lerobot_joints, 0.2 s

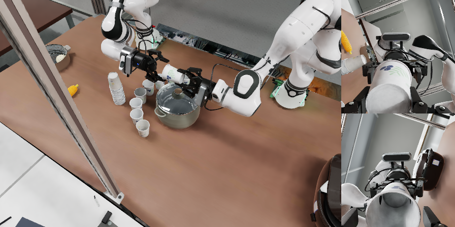R joints 68 18 -44 -119 115 99 -62, 493 -11 379, -2 100 1, 33 2 -94, 89. L joints -15 11 -12 -124 -107 109 68, 490 47 375, 1 -100 0, -34 0 94, 56. Camera 1142 422 1090, -51 -33 -80, -53 85 -1
{"right_j1.pos": 68.2, "right_j2.pos": 18.0, "right_j3.pos": -44.4, "right_j4.pos": -119.3, "right_j5.pos": 115.4, "right_j6.pos": 98.6, "right_j7.pos": -61.9, "right_grip.pos": 99, "left_j1.pos": -14.6, "left_j2.pos": 10.8, "left_j3.pos": -11.6, "left_j4.pos": -123.7, "left_j5.pos": -107.0, "left_j6.pos": 109.0, "left_j7.pos": 68.5, "left_grip.pos": 63}

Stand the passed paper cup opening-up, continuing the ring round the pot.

{"right_j1.pos": 68.6, "right_j2.pos": 18.3, "right_j3.pos": -44.4, "right_j4.pos": -118.9, "right_j5.pos": 115.6, "right_j6.pos": 100.1, "right_j7.pos": -61.9, "right_grip.pos": 100, "left_j1.pos": -14.6, "left_j2.pos": 10.8, "left_j3.pos": -11.6, "left_j4.pos": -123.7, "left_j5.pos": -107.0, "left_j6.pos": 109.0, "left_j7.pos": 68.5, "left_grip.pos": 18}
